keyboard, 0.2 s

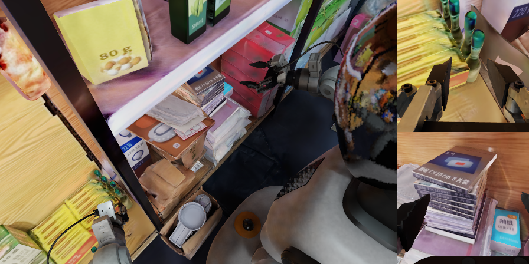R 165 663 655, -87 28 41, 42 -1 91, 92. L -299 906 258, -28 67 69, 93 1 37, 38. Camera 1118, 0 85 53, 100 0 0

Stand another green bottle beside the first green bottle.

L> d2 f1 w7
